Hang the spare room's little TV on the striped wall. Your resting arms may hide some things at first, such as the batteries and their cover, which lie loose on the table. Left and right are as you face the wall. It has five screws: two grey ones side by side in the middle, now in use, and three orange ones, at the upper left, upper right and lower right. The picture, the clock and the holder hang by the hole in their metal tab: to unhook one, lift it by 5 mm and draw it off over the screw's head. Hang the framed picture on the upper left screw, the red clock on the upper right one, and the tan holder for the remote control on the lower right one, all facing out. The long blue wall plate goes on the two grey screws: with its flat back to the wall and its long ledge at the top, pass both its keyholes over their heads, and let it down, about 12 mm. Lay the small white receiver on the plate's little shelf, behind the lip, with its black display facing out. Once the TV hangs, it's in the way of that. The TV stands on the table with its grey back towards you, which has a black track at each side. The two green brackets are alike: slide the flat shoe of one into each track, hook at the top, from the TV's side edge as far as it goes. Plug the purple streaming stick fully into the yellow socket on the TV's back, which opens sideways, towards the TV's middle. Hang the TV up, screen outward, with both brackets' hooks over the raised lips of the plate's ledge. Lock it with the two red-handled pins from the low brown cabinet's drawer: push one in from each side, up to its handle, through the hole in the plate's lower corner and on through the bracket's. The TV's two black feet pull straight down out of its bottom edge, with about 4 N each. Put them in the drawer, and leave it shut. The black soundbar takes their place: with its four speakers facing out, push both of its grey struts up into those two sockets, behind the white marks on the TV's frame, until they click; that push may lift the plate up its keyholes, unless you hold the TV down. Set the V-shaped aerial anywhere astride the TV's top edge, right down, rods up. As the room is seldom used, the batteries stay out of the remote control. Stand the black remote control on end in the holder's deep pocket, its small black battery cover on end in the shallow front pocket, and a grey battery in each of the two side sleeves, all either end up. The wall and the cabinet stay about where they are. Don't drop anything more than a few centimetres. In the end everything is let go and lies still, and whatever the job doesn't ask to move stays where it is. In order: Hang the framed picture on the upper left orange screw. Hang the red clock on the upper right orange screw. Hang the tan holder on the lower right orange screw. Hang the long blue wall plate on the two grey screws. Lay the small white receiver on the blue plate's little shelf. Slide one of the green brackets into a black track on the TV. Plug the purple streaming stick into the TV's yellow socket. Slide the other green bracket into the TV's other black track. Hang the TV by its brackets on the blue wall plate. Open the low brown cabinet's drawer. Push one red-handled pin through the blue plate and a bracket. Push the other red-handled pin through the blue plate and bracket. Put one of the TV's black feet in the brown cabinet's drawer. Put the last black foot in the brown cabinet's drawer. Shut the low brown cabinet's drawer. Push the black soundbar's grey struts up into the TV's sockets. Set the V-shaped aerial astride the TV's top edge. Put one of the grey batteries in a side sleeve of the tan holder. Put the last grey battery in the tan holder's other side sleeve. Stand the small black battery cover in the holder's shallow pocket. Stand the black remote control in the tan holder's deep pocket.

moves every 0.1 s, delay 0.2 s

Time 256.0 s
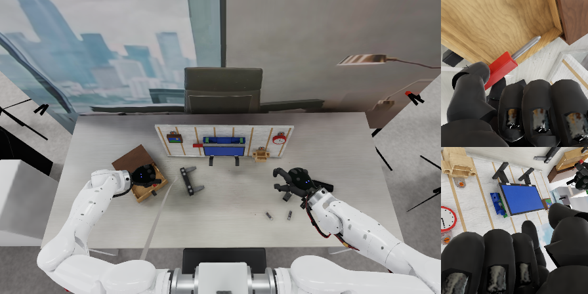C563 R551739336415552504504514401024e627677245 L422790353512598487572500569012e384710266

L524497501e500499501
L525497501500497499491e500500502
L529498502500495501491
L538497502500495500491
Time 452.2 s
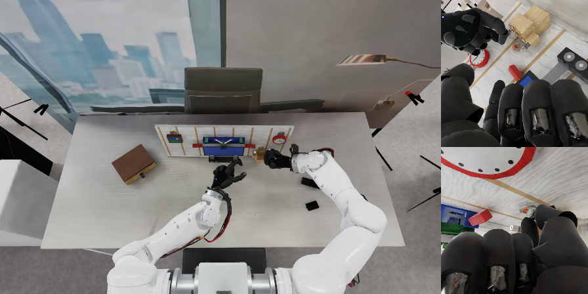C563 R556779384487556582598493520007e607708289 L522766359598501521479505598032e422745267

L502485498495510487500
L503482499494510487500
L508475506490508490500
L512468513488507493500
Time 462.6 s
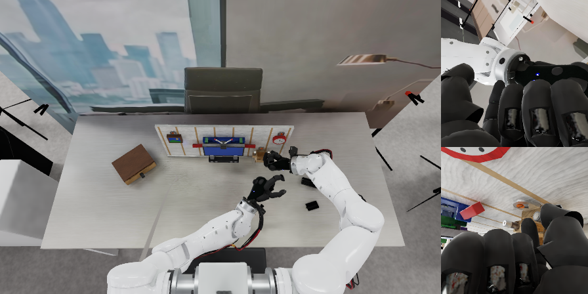C563 R555783384486553584597490523013e607709288 L563764340599486496501482598032e454748269

hold
R500493497
R500487494
R502481491
R502477489
R502484494
R502492499
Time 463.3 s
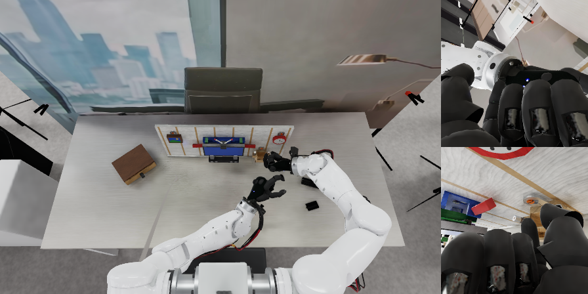C563 R555778380486554583597490523013e609707286 L563764340599486496501482598032e454748269

R501498501
R501498501
R500498501
hold
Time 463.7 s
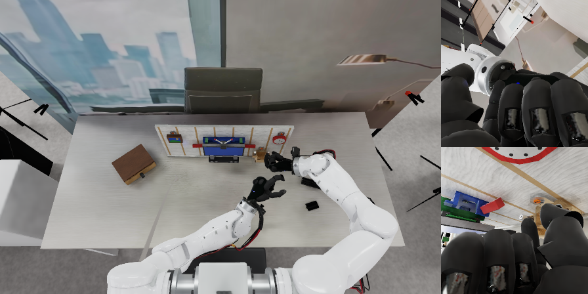C563 R556775379486553583597490523013e612705284 L563764340599486496501482598032e454748269

hold
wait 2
R504502497497503502531 L485497500500500503500
R508503493495505504531 L470494499500499505500
R507505493496503502515 L473496501500499503500
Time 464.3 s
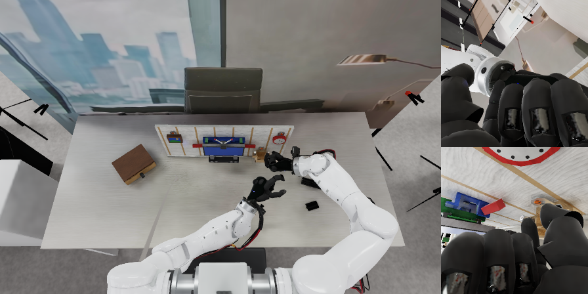C563 R556775379486554583597491522021e612705284 L562763339599487496502482598032e453748269

R507506492495504503500 L474496500500499504500
R508506490493506505500 L468494499500499506500
R511508487491506504500 L461493500500499506500
R512508487491507505500 L462492500500499506500e462496487
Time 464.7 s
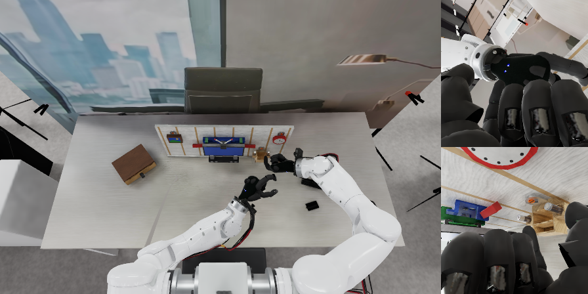C563 R559776377490559580599499514044e614705281 L550761339600495497502482598032e438748266

R512507488492507505500 L462492500500499506500e464494487
R512508487491507505500 L461492500500498505500
R507505491494504503500 L475496500500499503500
R507506491495504503500 L476496500500499504500
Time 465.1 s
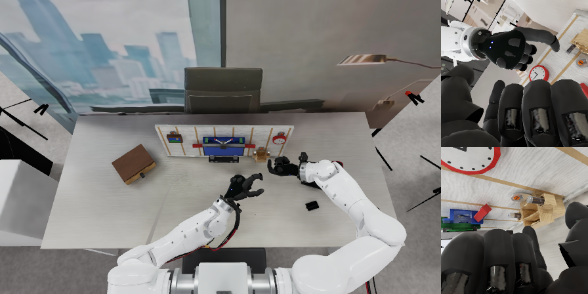C563 R563778373493568573600508503044e616704278 L535757339600503498502482598032e423746262

R509506489493506505500 L469494499500499506500
R512508486491507505500 L462493501500499506500
R508505491494504502500 L476496500500499504500
R507505491495504503500 L476496500500499504500
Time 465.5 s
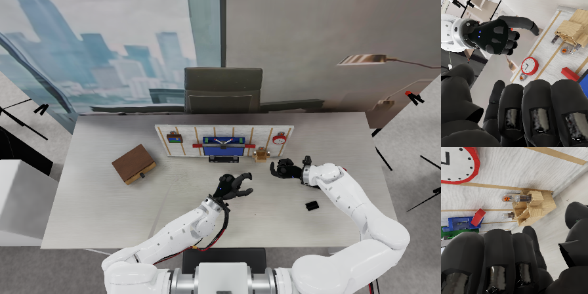C563 R566779370494573568599513495044e617704276 L526755339600509499503483598032e414743260

R509506490493506505500 L469494499500499505500
R512509486491507505500 L461493501501498507500
R508505491494504503500 L476496500500499504500
R507505491494504503500 L477496500500500504500
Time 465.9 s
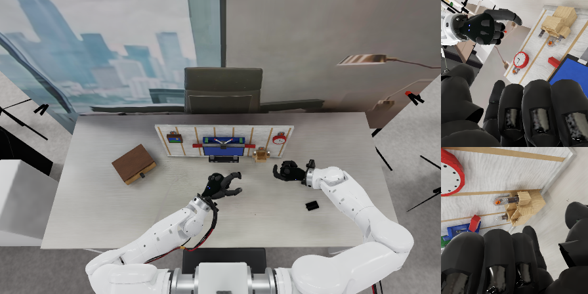C563 R570781366495580560597519484044e618703273 L513753338599517500503483598032e403737258

R509506490493506505500 L470494499500500505500
R512508487492507505500 L462492500500499507500
R508506491494504502500 L477495499500499504500
R508505491494504503500 L476495499501499504500
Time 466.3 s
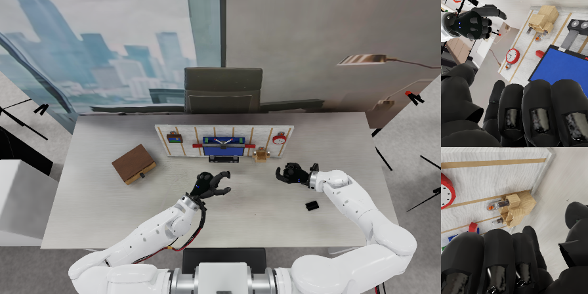C563 R574783362494585553594523474044e620703270 L502750338597523501503484599032e394729255

R509505490493506505500 L469494499500499505500
R512508487492507505500 L462492500500499507500
R508505491495504503500 L477495499500500505500
R508505491494504503500 L477496499501500505500
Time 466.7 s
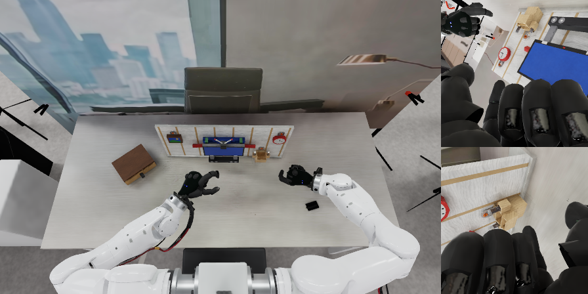C563 R577784359492589545590526464044e621702268 L491748338596529502503484599032e386719253

R510506489492506504500 L470494499500499505500
R512508487491507505500 L463492500500499506500
R508505491495504503500 L478495499501500504500
R509506491495504502500 L477496500501499505500
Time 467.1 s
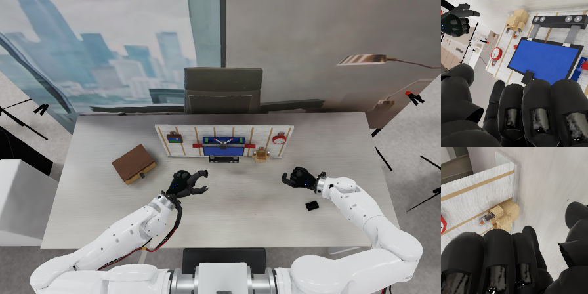C563 R581786356490592537585527455044e621701267 L480745338594535503503485599032e380708251

R511506490492506504500 L470494499500499506500
R513508487491507505500 L463492499500499507500
R509506491495504503500 L477495499500500504500
R509507490494505503500 L477496499500500505500
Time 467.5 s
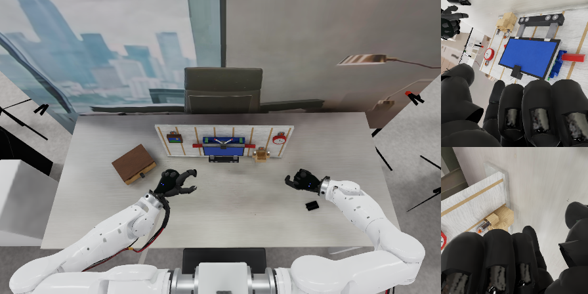C563 R584787353487595529579527446044e622701265 L469743338591542504503484599032e376695249

R511507488491507505500 L469494499500499506500
R513508487491507505500 L467493500500499506500
R515509485490509506500 L470494499500500506500
R517511481488510507500 L470494500500500506500
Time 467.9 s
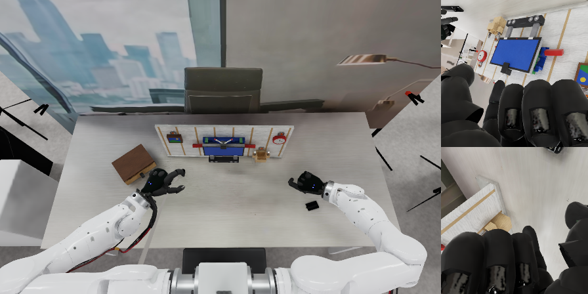C563 R588789349483596521572527436044e623700263 L458741337588547505503485599032e374682248

R520512479486511507500 L481497500500499504500
R520512480486511507500 L493500500
R520512481487511507500
R520512481487511507500
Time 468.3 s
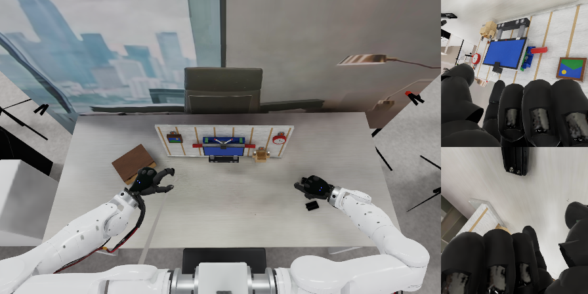C563 R594792343473596507558522421044e623699261 L451739337585552505503485599032e375673247

R519511480487511507500
R518510482488510507500
R513509486491506504500
R510507489493505503500
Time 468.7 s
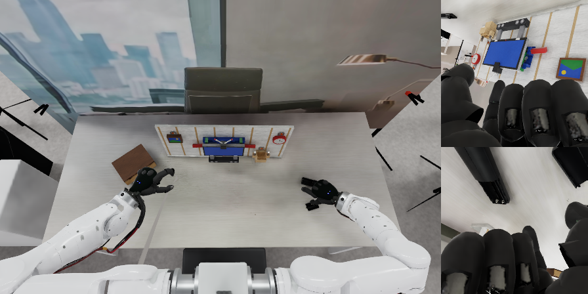C563 R601795336462593495543512410044e624699260 L451739337585552505503485599032e375673247

R508506490493506504500
R509507490494505503500
R508506491495504502500
R505505493496502501500
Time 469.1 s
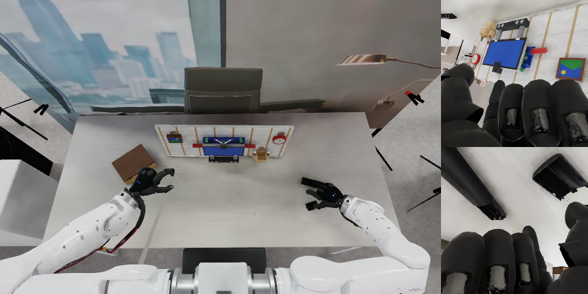C563 R605797333457590490535507407044e624700259 L451739337585552505503485599032e375673247

R505505493496502501500
R506505493496503502500
R506505492496503502500
R505505493496503502500
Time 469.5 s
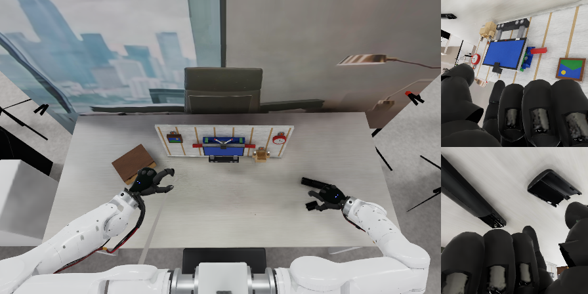C563 R606798332454588487531503405044e624700259 L451739337585552505503485599032e375673247

R503504495498502501500
R502503497
R501502498
R501502498
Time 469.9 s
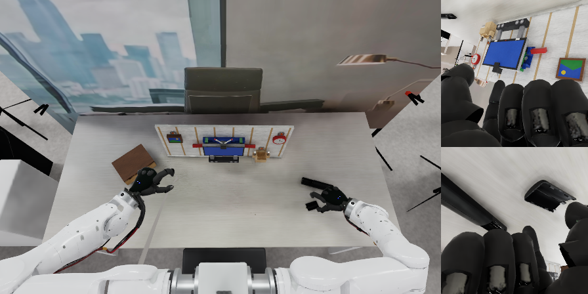C563 R608799330452587486529501404044e623700259 L451739337585552505503485599032e375673247

R501502498
R500502498
hold
hold
hold
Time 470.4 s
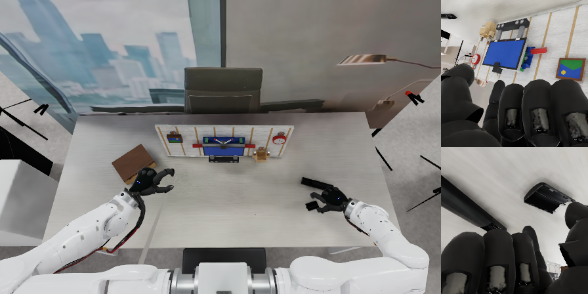C563 R608799330452587486529500404044e623701259 L451739337585552505503485599032e375673247

R500503500
R499506500
R500506500
R500506500
R500507500
R499506499
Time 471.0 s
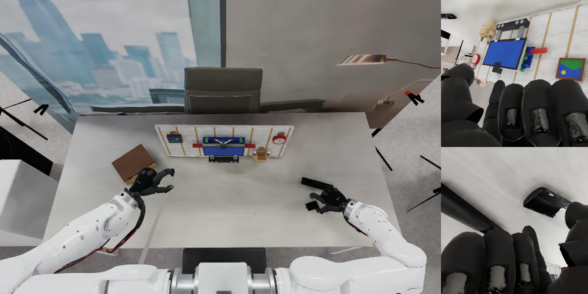C563 R608801330452587486529501404044e623702260 L451739337585552505503485599032e375673247

R499506499
R500506500
R500505500
R500506500
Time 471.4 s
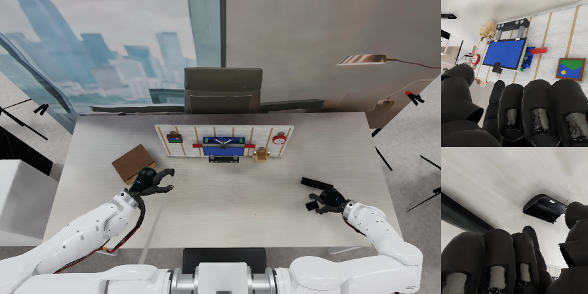C563 R607804330452587486529501404044e622704261 L451739337585552505503485599032e375673247

R501507500
R500506499
R500504499
R500504500
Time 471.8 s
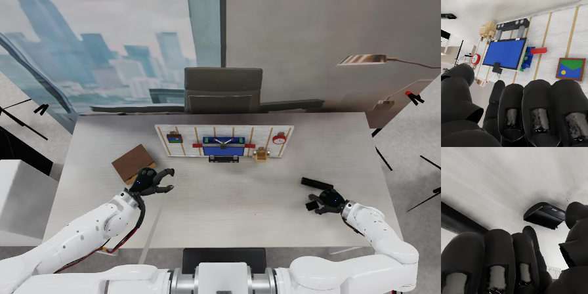C563 R607806330452587486529501404044e621706261 L451739337585552505503485599032e375673247

R501504500
R500504500
R500500500
hold
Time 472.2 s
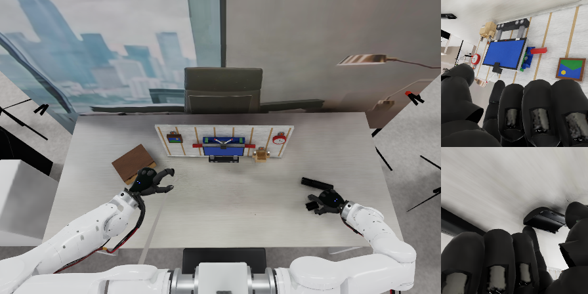C563 R607807330451586487529501404044e621707262 L451739337585552505503485599032e375673247

R500499500
hold
R500500500500500500460
R500500500500500501460
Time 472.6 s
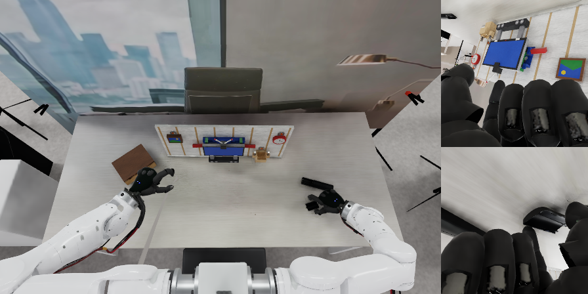C563 R607807330452587486529501404044e621707262 L451739337585552505503485599032e375673247

R501500500500500500471
R501500500500500500471
R501500500500500500471
hold
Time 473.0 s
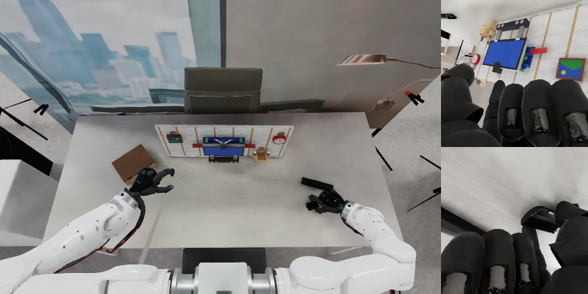C563 R607806330451586486529501404032e621707261 L451739337585552505503485599032e375673247

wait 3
Re499507489
Re497516479
Re494522473
R499505493e491526472
R500510486496500499490e487530471
R501515478494499498490e482535469
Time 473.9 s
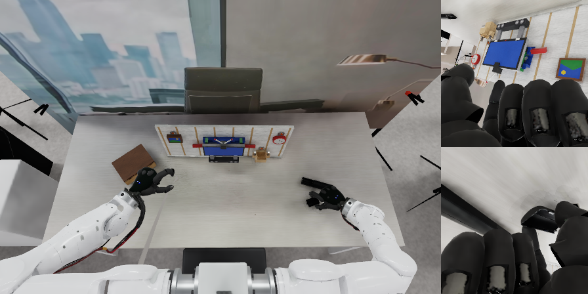C563 R607803335450586492527506404032e619713256 L451739337585552505503485599032e375673247

R503515477494499498490e477539470
R505515477494500498490e472542472
R508515476494501498490e467544475
R511516475494502498490e468539479
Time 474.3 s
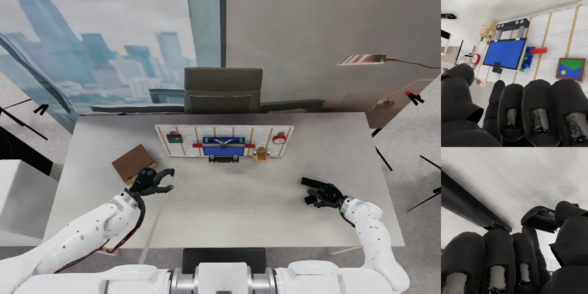C563 R605802336450586490530507405032e614722251 L451739337585552505503485599032e375673247

R512516474493503498490e476528483
R513517474493504499490
R512517474493503498490
R513518473492501496490
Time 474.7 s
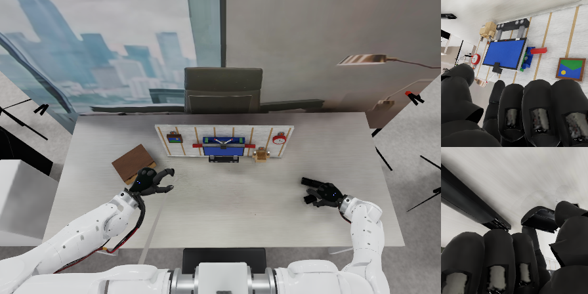C563 R604802337450586491530508405032e608730248 L451739337585552505503485599032e375673247

R513518473492501496490
R513518472492501496490
R513517472492501496490
R509511481495501498490
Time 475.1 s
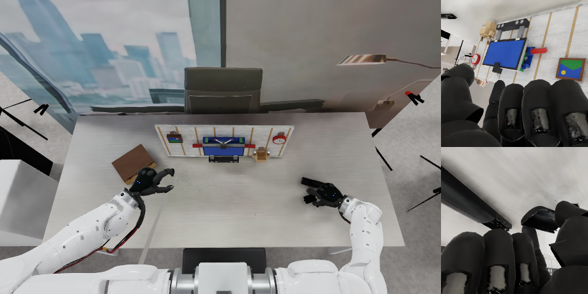C563 R605804335450586490529506405032e607732248 L451739337585552505503485599032e375673247

R505506490497500499490
R503504494
R502502496
R502502497
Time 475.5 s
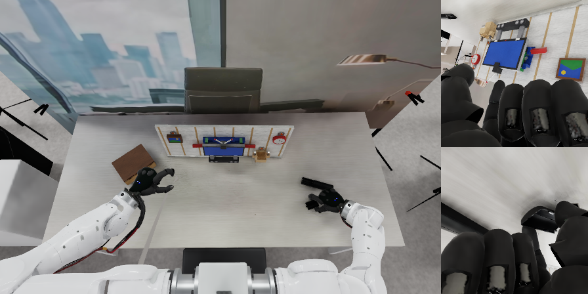C563 R607806331451586487529502404032e606732246 L451739337585552505503485599032e375673247

hold
hold
hold
R500488500
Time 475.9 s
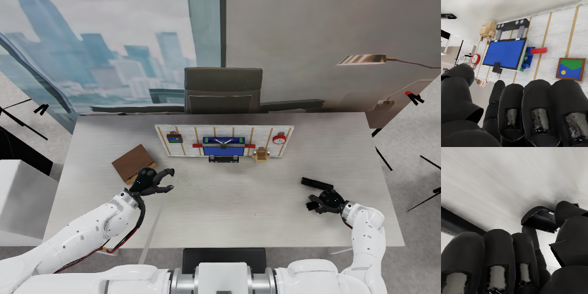C563 R607806330451586486529501404032e607731245 L451739337585552505503485599032e375673247

R500475500
R498473502503498497490
R495478501504496495490
R488485506507495494490e512484490
R485490510509493492490e514481495
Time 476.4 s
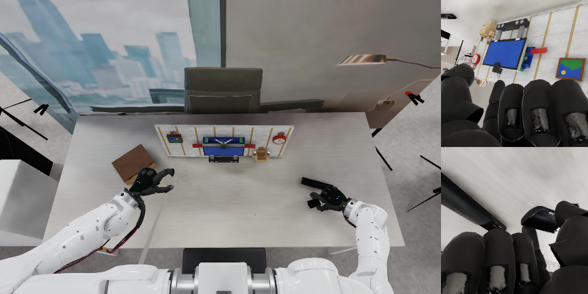C563 R606797331453588488531503405032e610727241 L451739337585552505503485599032e375673247

R481494508510490490490
R479492512512490490490
R476492513513490490490
R476491513513490490490e506492500
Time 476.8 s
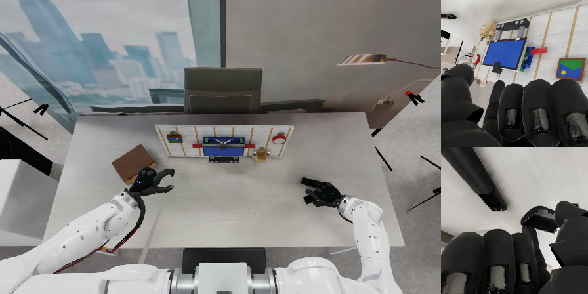C563 R599793336466594498542513410032e613723239 L451739337585552505503485599032e375673247

R475490513513490491490e505493502
R477491513512490490490
R476491514513490490490
R476489515513490490490
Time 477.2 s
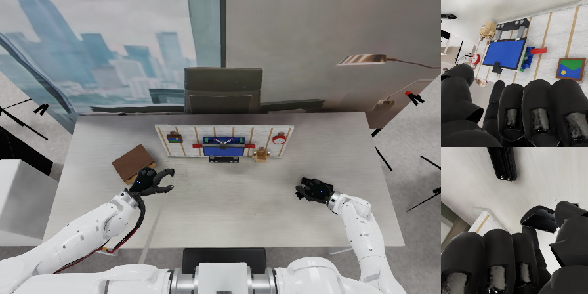C563 R590790341480597512556522420032e614722239 L451739337585552505503485599032e375673247

R475489515513490491490
R476489516514491491490
R476489516513491491490
R476489515513490491490
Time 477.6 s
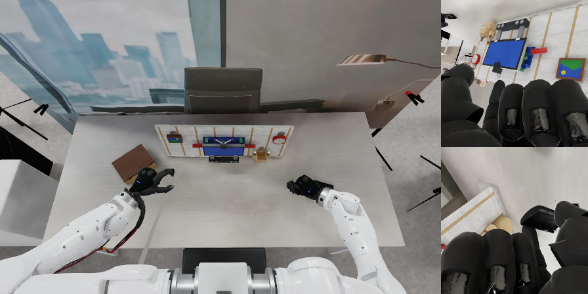C563 R582787348492595529570526434032e614722241 L451739337585552505503485599032e375673247

R476489516514490491490
R475489516513490491490
R475489516513491491490
R475488517514491491490
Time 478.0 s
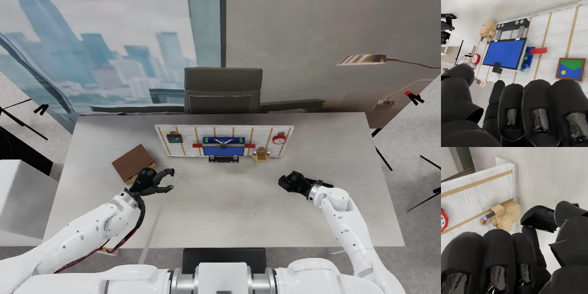C563 R573784353501589545582525449032e613724244 L451739337585552505503485599032e375673247

R475489515514490491490
R476488516513490491490
R476488516513491491490
R475488517514491491490
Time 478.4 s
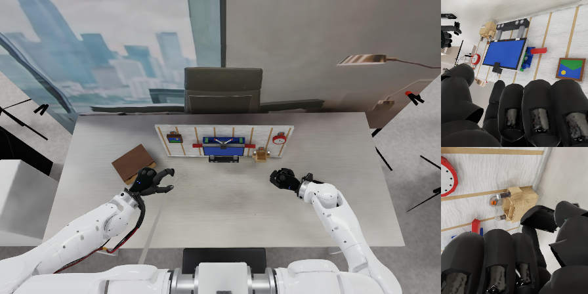C563 R564781359506578562592520466032e612725248 L451739337585552505503485599032e375673247

R475489516514490491490
R475488516513490491490
R477489515512491492490
R478489515512492492490
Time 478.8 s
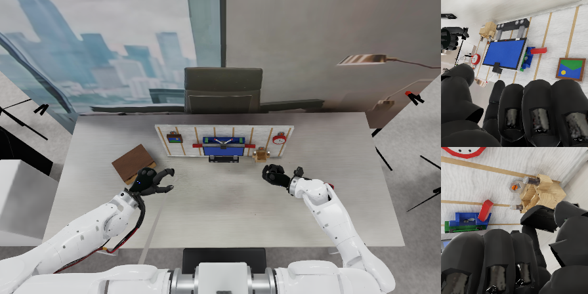C563 R555777365507564577598511482031e610727253 L451739337585552505503485599032e375673247

R487493509507495496490
R490495511505497498490
R492498513505496496490
R491497511505497497490
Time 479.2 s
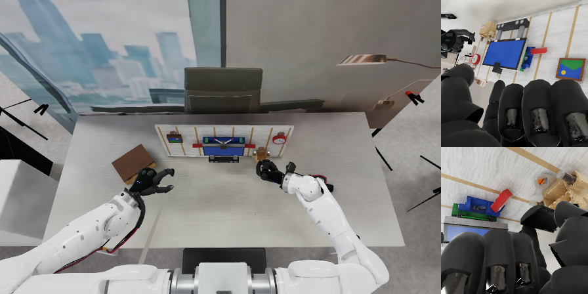C563 R549774370505554584600504491031e608729258 L451739337585552505503485599032e375673247

R496498511503499499490
R498501510
R499501510e500496512
R498501508e502494511
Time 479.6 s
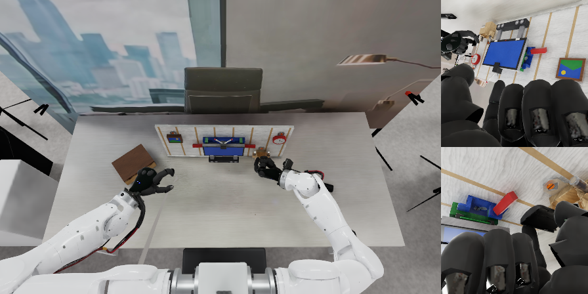C563 R547774374505550586600501494031e606730262 L451739337585552505503485599032e375673247

R501500508
R501500508
R499500508
R498500505
